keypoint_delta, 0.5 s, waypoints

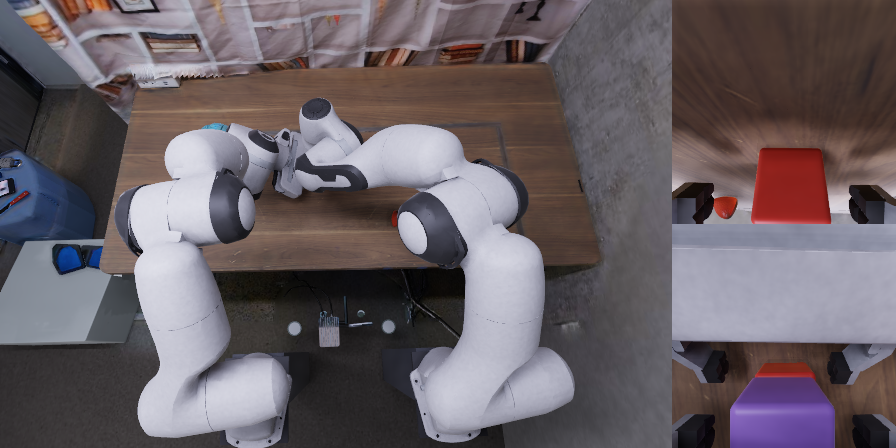R -53 975 526, 0 100 0, 8 0 100, 78. L -83 1007 524, 78 62 -8, 10 1 100, 78. Camera 1041, -1 94 33, 100 1 0

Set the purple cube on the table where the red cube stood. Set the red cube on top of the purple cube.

R500500500501500504500500495 L511516499500497506505499506
